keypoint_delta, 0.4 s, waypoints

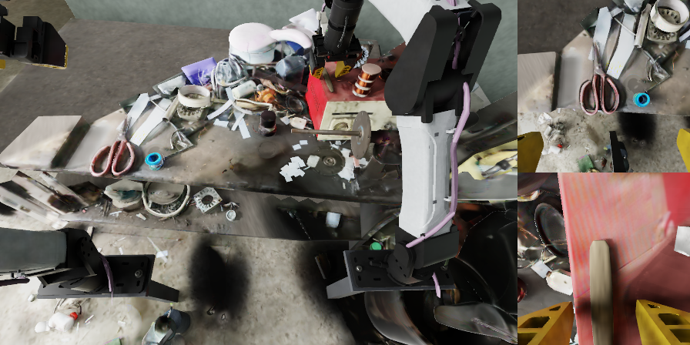R 185 401 546, 5 99 12, 100 -6 7, 43. L -362 243 350, 2 89 45, 100 -2 -1, 94. Camera 547, 1 85 52, 100 -1 0

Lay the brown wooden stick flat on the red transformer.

R507449476491495527500496526 L499512496508496500508498512
